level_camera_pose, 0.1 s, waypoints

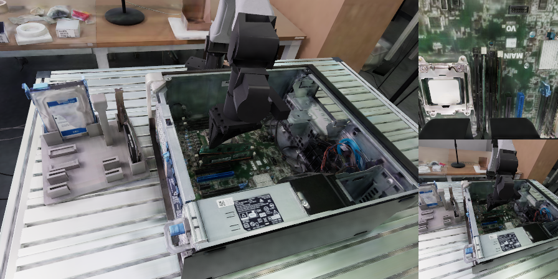R 61 438 400, 1 100 -4, 29 -4 -96, 0. Camera 512, 9 72 69, 99 -12 0
R515610350501600496529496404000

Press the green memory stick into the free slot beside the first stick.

R515612350502600495528495404000
